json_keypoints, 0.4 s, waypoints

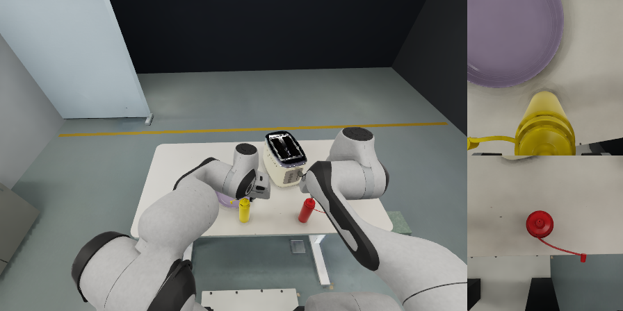R 328 -246 313, 1 -3 -100, 0 -100 3, 78. L 399 33 176, -4 1 -100, -17 -99 0, 43. Camera -83 61 961, 68 2 -74, 0 -100 -2
{"right": {"points": [326.6, -241.8, 432.5, 327.6, -196.6, 311.0, 328.1, -294.6, 314.1]}, "left": {"points": [403.8, 32.0, 295.6, 394.3, 1.5, 175.7, 404.7, 64.1, 175.7]}}

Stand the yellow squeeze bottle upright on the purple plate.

{"left": {"points": [399.7, 33.8, 292.7, 393.9, 2.9, 172.8, 404.2, 64.2, 172.6]}}
